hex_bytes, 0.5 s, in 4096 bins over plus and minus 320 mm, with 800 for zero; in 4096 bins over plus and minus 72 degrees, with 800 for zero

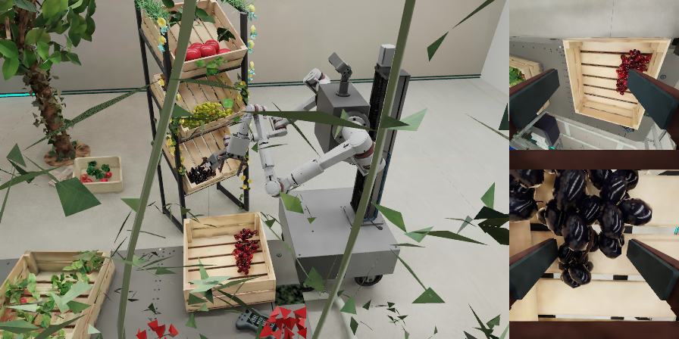R -335 1441 2083, -58 75 32, -49 -63 60, 77. L -118 1010 1443, -31 94 -16, 94 33 11, 76. Camera 1419, 0 56 83, 100 0 0

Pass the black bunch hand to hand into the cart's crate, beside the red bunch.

7FE7FD821800800800014800800800800800800002
